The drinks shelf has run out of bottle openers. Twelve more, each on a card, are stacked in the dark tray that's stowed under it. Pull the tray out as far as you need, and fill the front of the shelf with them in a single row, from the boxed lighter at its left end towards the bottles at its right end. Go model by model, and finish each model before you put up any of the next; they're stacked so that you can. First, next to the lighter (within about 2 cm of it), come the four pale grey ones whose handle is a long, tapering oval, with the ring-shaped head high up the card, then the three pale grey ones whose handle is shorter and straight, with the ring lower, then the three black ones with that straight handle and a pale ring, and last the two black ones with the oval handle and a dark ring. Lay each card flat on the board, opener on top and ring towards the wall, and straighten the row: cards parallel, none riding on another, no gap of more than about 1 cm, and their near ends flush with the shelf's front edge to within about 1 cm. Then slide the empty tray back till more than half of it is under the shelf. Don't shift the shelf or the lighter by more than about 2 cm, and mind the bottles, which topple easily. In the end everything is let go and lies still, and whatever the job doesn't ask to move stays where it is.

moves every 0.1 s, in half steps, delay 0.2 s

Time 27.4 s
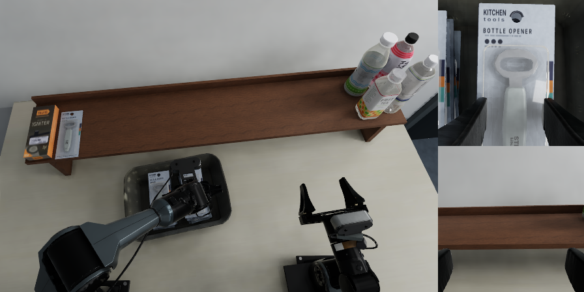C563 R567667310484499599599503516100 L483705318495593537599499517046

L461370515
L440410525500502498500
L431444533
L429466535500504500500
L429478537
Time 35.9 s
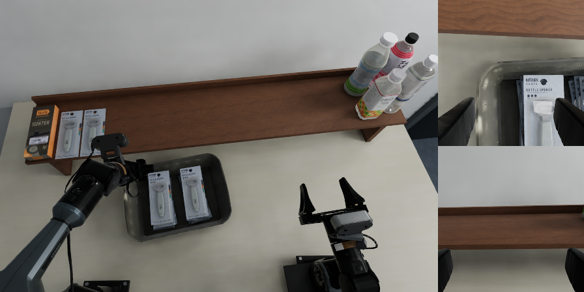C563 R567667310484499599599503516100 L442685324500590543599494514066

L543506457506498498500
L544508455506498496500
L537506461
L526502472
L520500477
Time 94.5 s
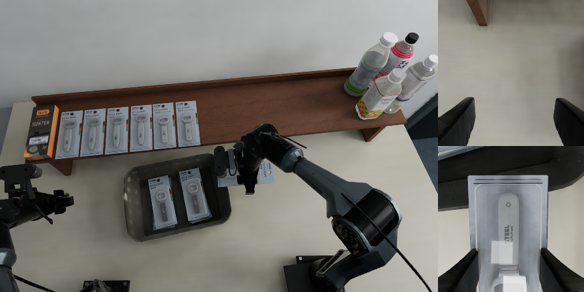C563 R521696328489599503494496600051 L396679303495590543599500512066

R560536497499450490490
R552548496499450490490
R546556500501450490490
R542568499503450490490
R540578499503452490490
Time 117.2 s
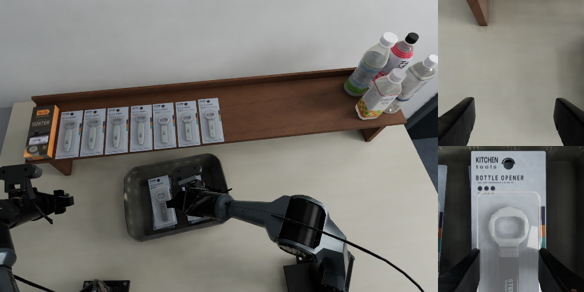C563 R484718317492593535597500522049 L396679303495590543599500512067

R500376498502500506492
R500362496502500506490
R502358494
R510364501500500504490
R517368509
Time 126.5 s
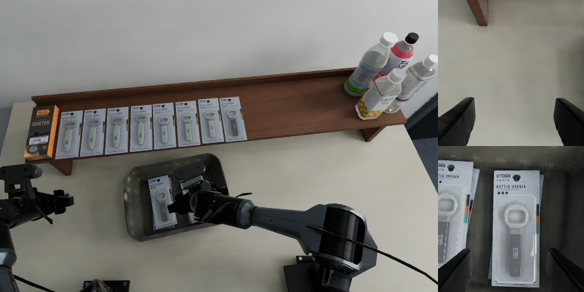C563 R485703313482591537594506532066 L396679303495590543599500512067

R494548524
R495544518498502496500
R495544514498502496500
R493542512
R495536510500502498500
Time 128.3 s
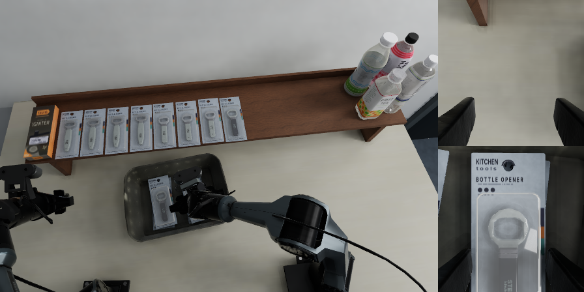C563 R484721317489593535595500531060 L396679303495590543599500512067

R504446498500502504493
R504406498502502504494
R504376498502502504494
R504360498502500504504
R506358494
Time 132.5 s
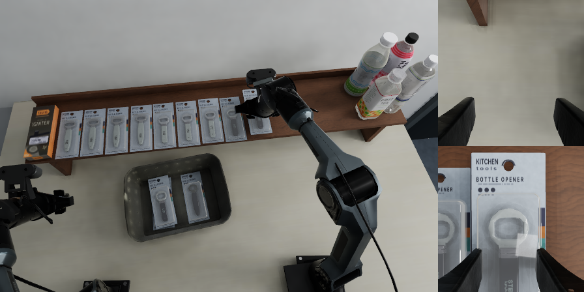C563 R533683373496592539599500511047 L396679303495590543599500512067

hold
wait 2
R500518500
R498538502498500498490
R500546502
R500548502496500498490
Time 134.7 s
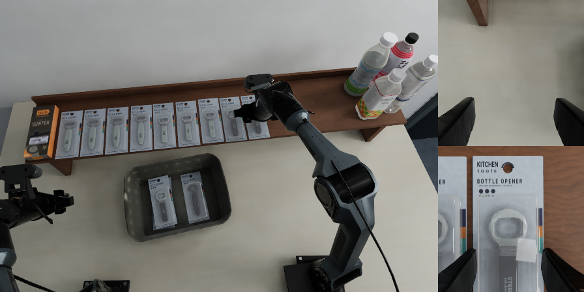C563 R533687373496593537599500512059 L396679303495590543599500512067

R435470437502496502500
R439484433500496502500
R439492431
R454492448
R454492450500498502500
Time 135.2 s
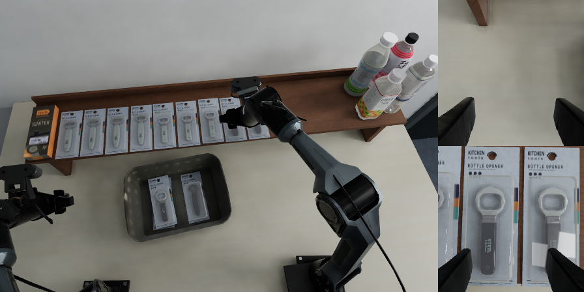C563 R520680363493591540599502515066 L396679303495590543599500512067

R448494446
R442496439500496502500
R454496450
R454498450
R448502450500498502500
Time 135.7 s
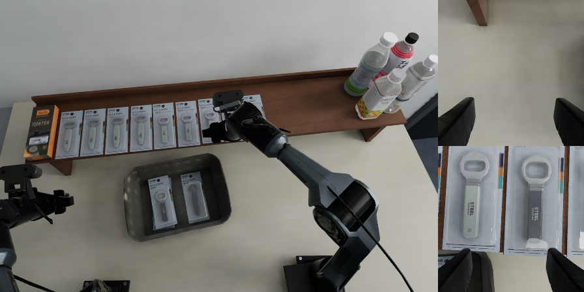C563 R509681352492592539599502517066 L396679303495590543599500512067

R440504445500498504500
R449504454
R451512454
R448520450500498502500
R442526445500498500500
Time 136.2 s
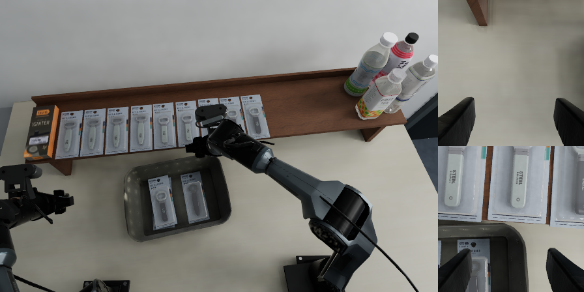C563 R498682343489591539598504519066 L396679303495590543599500512067

R451522454
R451522454498496500500
R448522452
R440522447500496502500
R449514458
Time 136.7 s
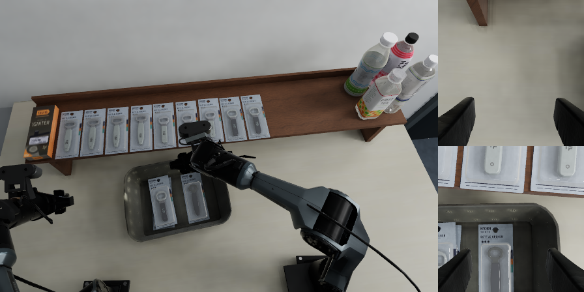C563 R488686333489592539598504520066 L396679303495590543599500512067

R447512458
R443512454500498504500
R438516447
R449512456
R451512456500498502500
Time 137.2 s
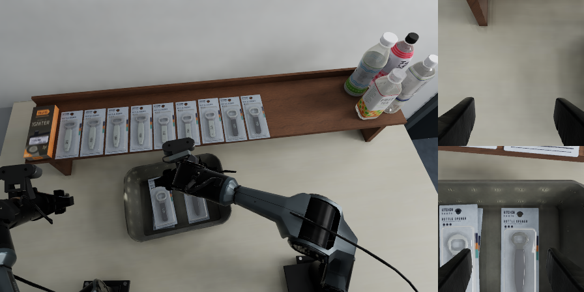C563 R477692323488592538597504522066 L396679303495590543599500512067

R453512458
R455512460500498502500
R461510463
R470506470
R476504476
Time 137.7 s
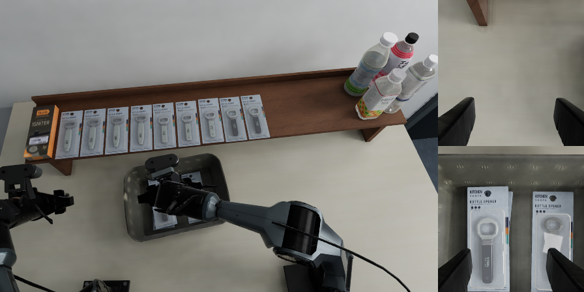C563 R467696315485591538597506524066 L396679303495590543599500512067

R481502481500500498500
R485500483
R489500483
R489498485
R489498485
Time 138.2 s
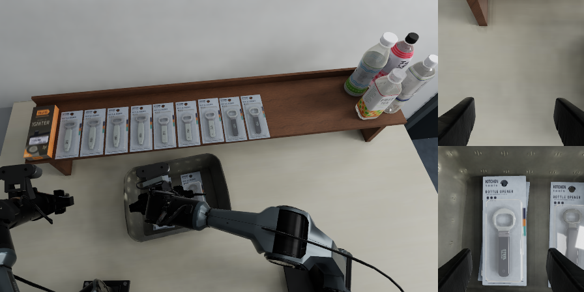C563 R462698310485591537597506525066 L396679303495590543599500512067

R489500485500498498500
R493498489
R496496494
R498494496
R500494496
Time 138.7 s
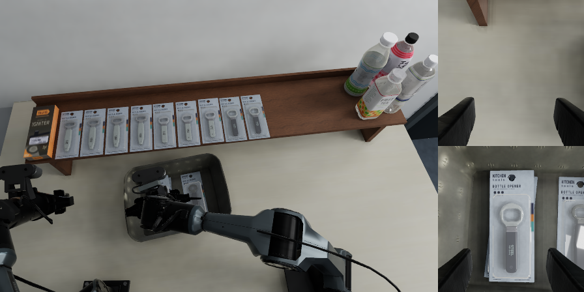C563 R460699308484591537596506526066 L396679303495590543599500512067

R502494496
R502494496
R500496496
R500496498
hold
hold
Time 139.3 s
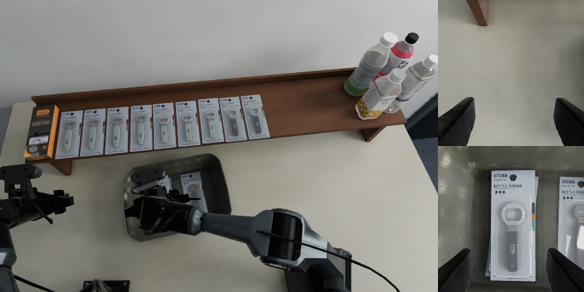C563 R460699308485591537596506526066 L396679303495590543599500512067

hold
hold
R495526514
R490554525498502498500
R488548521
R490558525498502498500
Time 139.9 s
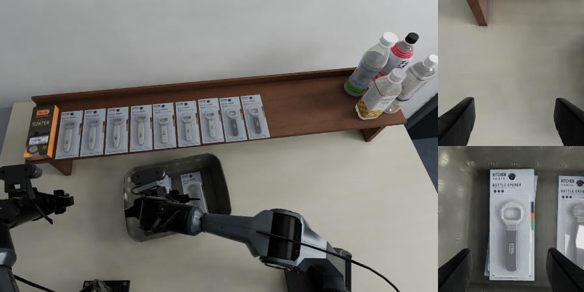C563 R460700308486592537597505526066 L396679303495590543599500512067

R488564527498500498500
R488546521
R491548515500500498500
R493550510
R493546508500500500500
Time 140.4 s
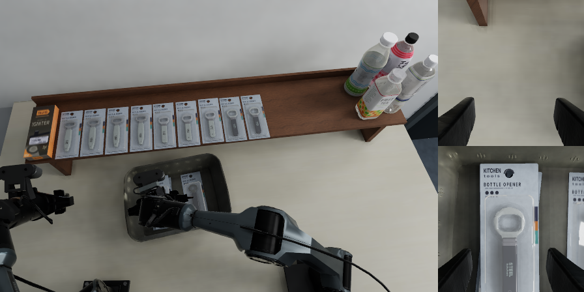C563 R459713311490593536597501525066 L396679303495590543599500512067

R496540506
R500528504
R502516504
R504510504
R504508504
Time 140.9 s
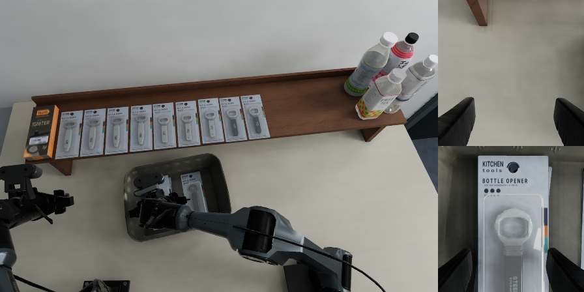C563 R457719312490593536597500525066 L396679303495590543599500512067

R504508504
R504506504
R502504504
hold
hold
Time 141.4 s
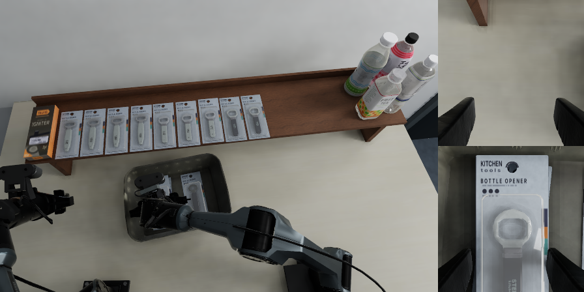C563 R458720312490593536597501525066 L396679303495590543599500512067

hold
R500500500500498498473
R500500500500498498473
R502472498500500500485
R502444496500502502493
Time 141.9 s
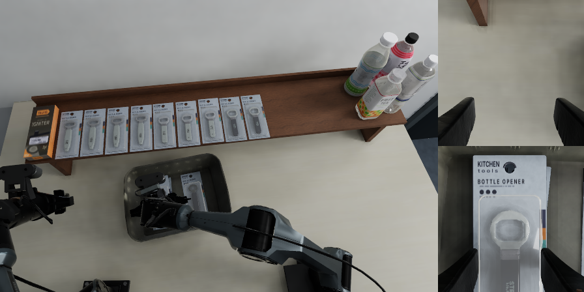C563 R458721313490593536597500525050 L396679303495590543599500512067

R502404496500500506494
R500366496501500510494
R500344498503500514504
R506340502505500516490
R533358517505500514504
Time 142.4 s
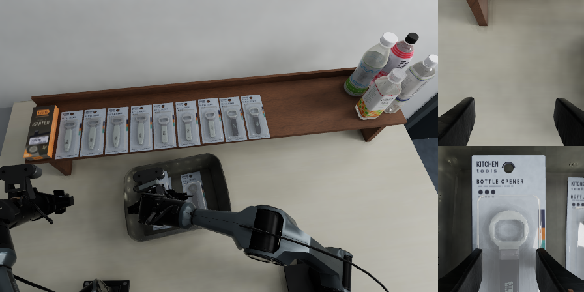C563 R458709313489592537597502525046 L396679303495590543599500512067

R556374530505502512500
R571412544502504506500
R579446546
R577470544498502496500
R575482542496500494500
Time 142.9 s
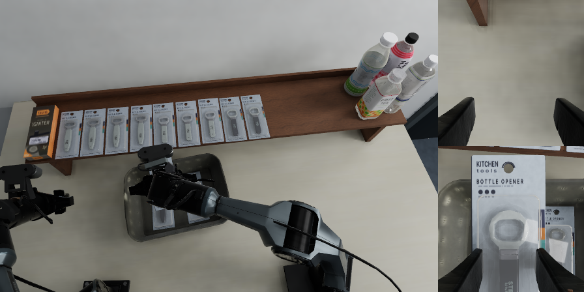C563 R466684319482590541597509523046 L396679303495590543599500512067

R571486542496500494500
R573488542496500496500
R548488526
R548488528498500500500
R552488532498500500500
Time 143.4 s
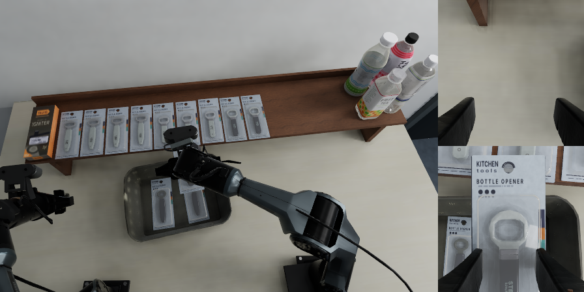C563 R482683329489591539598503520046 L396679303495590543599500512067

R563488541
R546486530
R546486530500500502500
R550488534
R559488539502500504500
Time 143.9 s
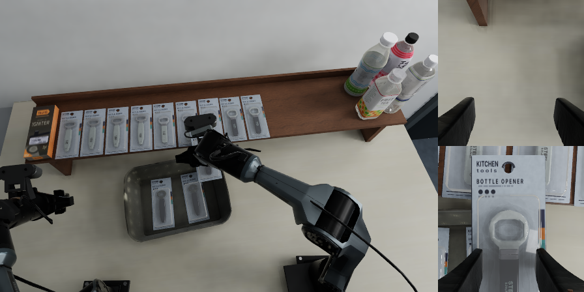C563 R494683337492592538598500519046 L396679303495590543599500512067

R544488529
R544488529
R550486534502500504500
R561488543
R544486531
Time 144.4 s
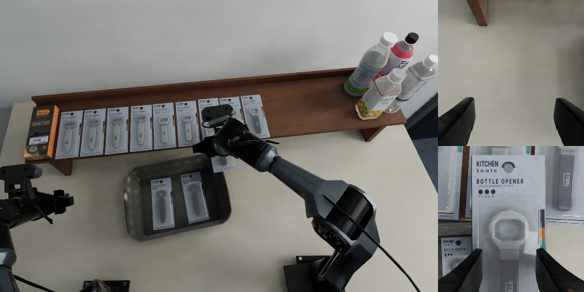C563 R505683344493592537598500518046 L396679303495590543599500512067

R544486531504500504500
R550486534
R559488541504500504500
R544486531
R544486531502500504500
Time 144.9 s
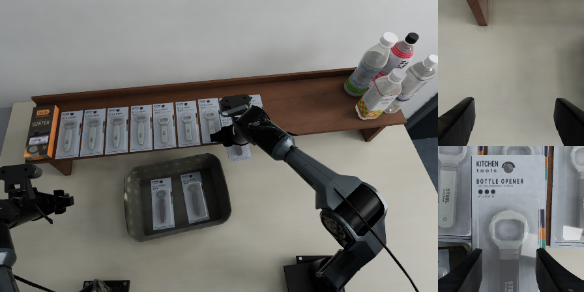C563 R517684353494593537599500516046 L396679303495590543599500512067

R549486536504500504500
R559486545504502504500
R541486535504500504500
R539484537504500504500
R543486543506500504500
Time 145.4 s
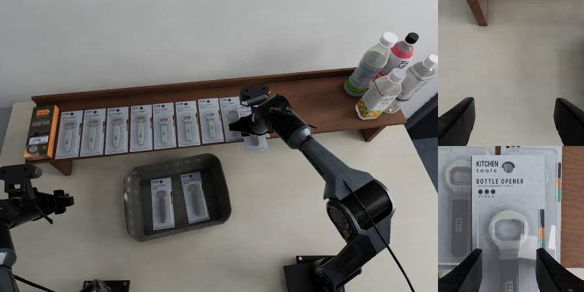C563 R530684360496593537599499514046 L396679303495590543599500512067

R552486548506500504500
R541488539
R533488535504500504500
R528488532
R528490530
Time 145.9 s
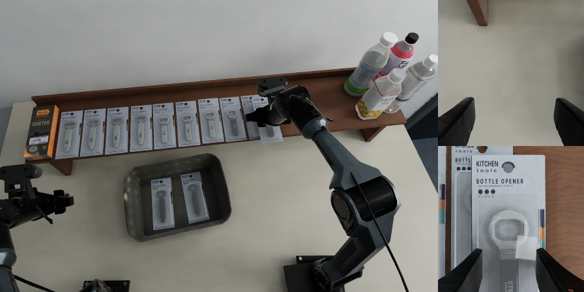C563 R541683367496593538599499512046 L396679303495590543599500512067

R524490526502500502500
R515490519
R509490515
R509490511
R509490511
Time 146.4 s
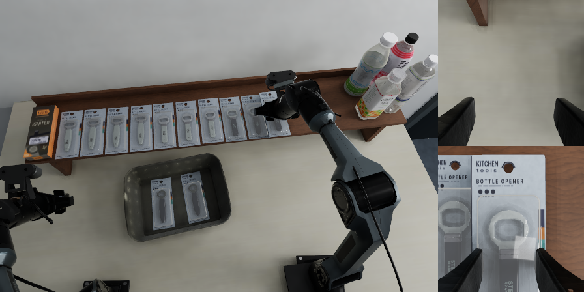C563 R548684372496592538599499511046 L396679303495590543599500512067

R509490513
R507490513
R507490513
R501490508502500504490
R498488504
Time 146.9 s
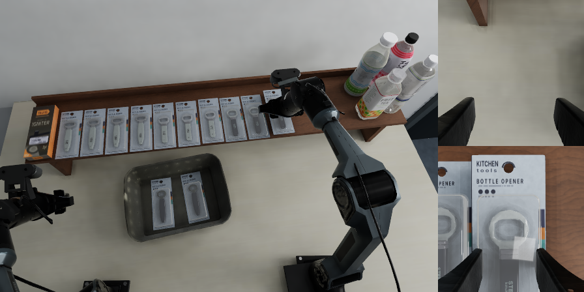C563 R551684375496592538599499511046 L396679303495590543599500512067

R494488502502500504504
R492490501
R492490501502500504490
R492488501
R494490502502500502504
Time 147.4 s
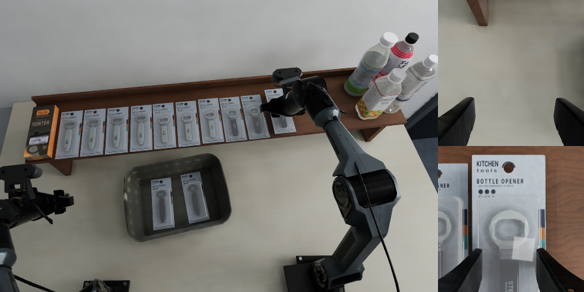C563 R552684375496592538599499511047 L396679303495590543599500512067

R496492502
R498494500500498500490
R498496500
R498498500500500500504
hold
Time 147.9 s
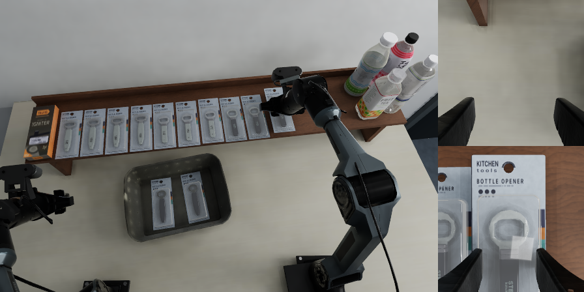C563 R551683375495592539599500511046 L396679303495590543599500512067

R500500500500500500490
hold
R494520502498500500504
R492538503
R494546504496500498490
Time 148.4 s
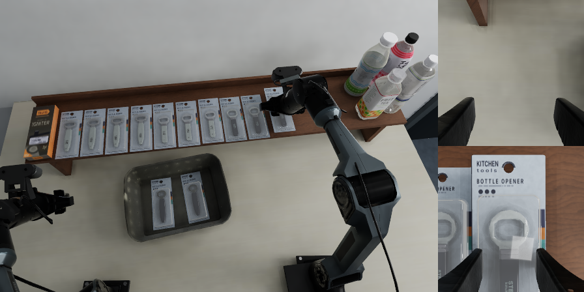C563 R551682375495592539599500511047 L396679303495590543599500512067

R496552502
R498538502
R500524502498500498504
R500514502
R500510500500500500490
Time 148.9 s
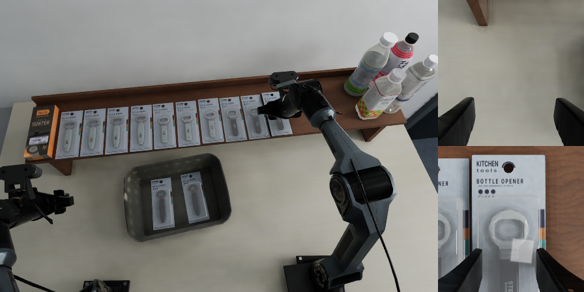C563 R550688376495593537599500511047 L396679303495590543599500512067

R500508500
R502508502
R502508500498500498504
R500506500
R500506500498500500514
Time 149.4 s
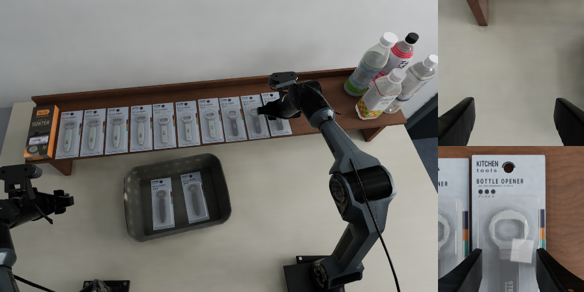C563 R550689376495593537599500511046 L396679303495590543599500512067

R502502500500500500512
R500466496504498500507
R496432494506498500500
R476430476506500502509
R453434460508500503509
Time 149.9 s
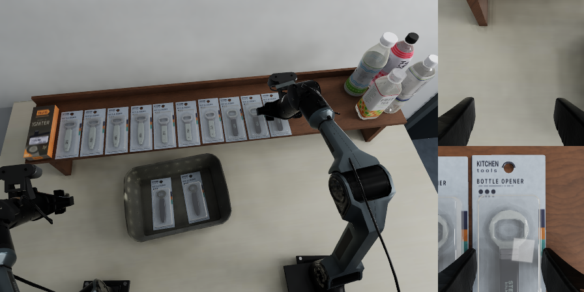C563 R550689376496593536599500511058 L396679303495590543599500512067

R445452456506500502505
R440474449
R440490445
R436496441498500500500
R457494457
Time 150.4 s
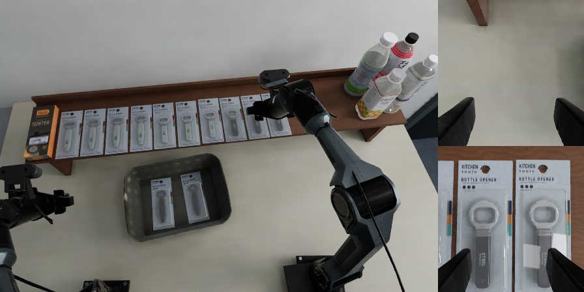C563 R539679369494591541599501513066 L396679303495590543599500512067

R457494457
R453494454498502502500
R444496446
R459494459
R459498457
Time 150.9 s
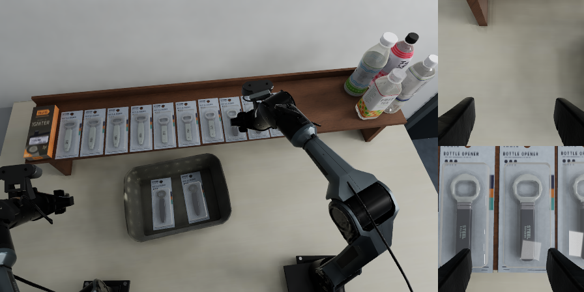C563 R527680360493591540599502513066 L396679303495590543599500512067

R456500452500500500500
R446504446
R459500459
R459502461500502502500
R453508458
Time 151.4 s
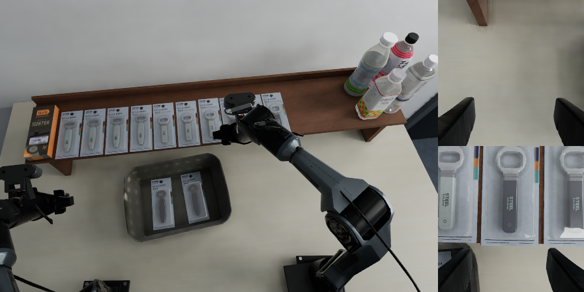C563 R516681351492592539599502514066 L396679303495590543599500512067

R446512452498502500500
R457510463
R457516465498500500500
R453520462
R443524458500502500500
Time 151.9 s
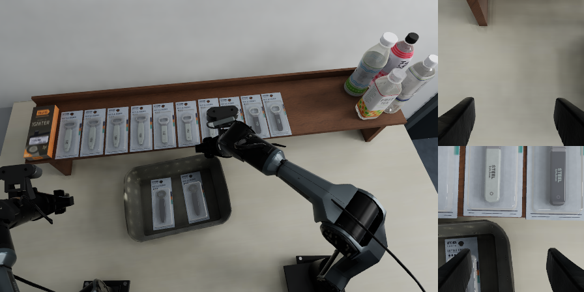C563 R505682342491591539599504514066 L396679303495590543599500512067

R454518466
R454516468
R449518464500500502500
R439520459
R452514470
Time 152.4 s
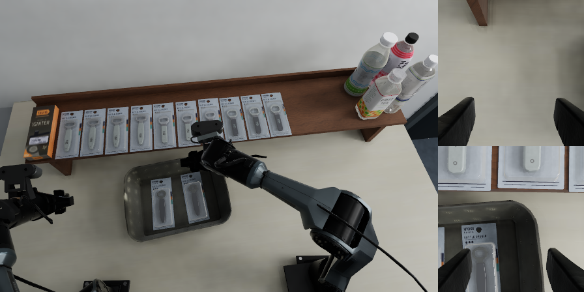C563 R495687334491592539599503514066 L396679303495590543599500512067

R450512470
R444514466
R437518459
R454512468
R458514469498500500500
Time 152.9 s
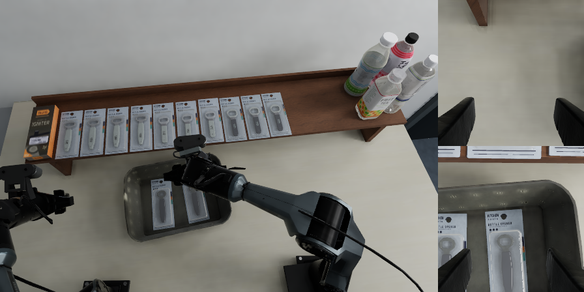C563 R483692326490592539599505515066 L396679303495590543599500512067

R455514464
R443518458
R457514465
R460514467
R464512471500502500500
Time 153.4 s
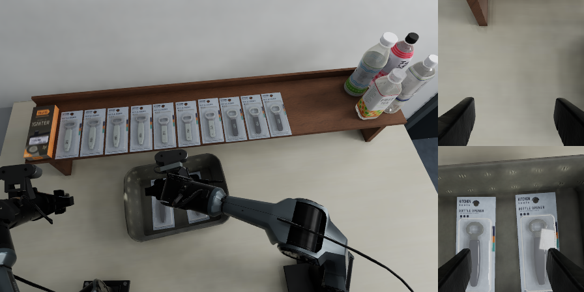C563 R472696317489592538599506516066 L396679303495590543599500512067

R464510475
R468510475
R473508480
R487502489
R493500491
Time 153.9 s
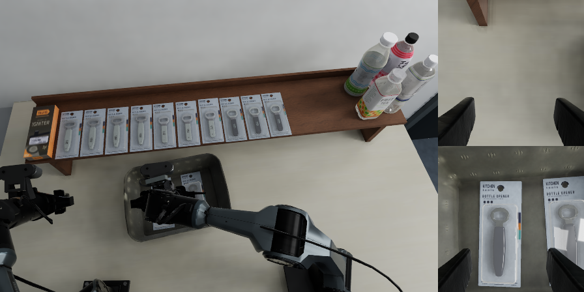C563 R463699311487592537598507516066 L396679303495590543599500512067

R492500493
R490500493
R490502493
R491502491
R491502491
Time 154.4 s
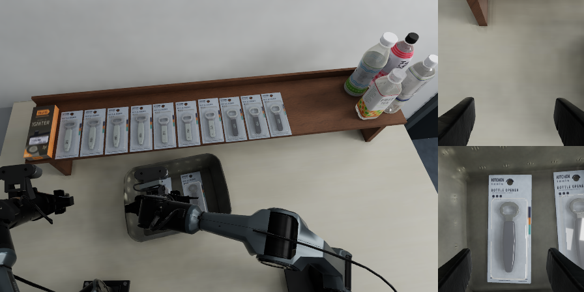C563 R460701309487592537598507516066 L396679303495590543599500512067

R494500494
hold
R502496502
R504496504
R504496504
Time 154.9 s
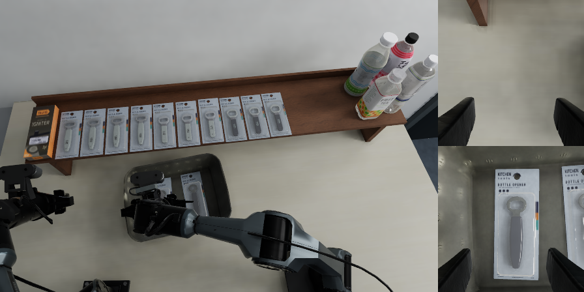C563 R457702307487592537598507516066 L396679303495590543599500512067

R504496502
R504498502
hold
hold
hold
